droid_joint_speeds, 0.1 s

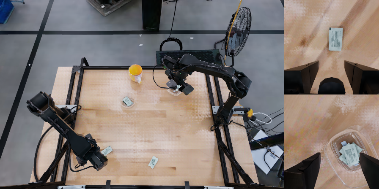R joints -31 100 82 -72 -1 -69, 165 -191 127, 0 0 -100, 79 61 0, 48. L joints -42 97 63 -57 0 102, -200 249 60, 0 0 -100, -82 -58 0, 49. Camera -295 4 1025, 41 1 -91, 1 -100 -1

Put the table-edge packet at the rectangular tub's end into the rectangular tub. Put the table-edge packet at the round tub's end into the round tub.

[0.12, 0.08, 0.11, -0.02, -0.03, 0.08, 0.39, 0.00, 0.00, 0.00, 0.00, 0.00, 0.00, 0.39]
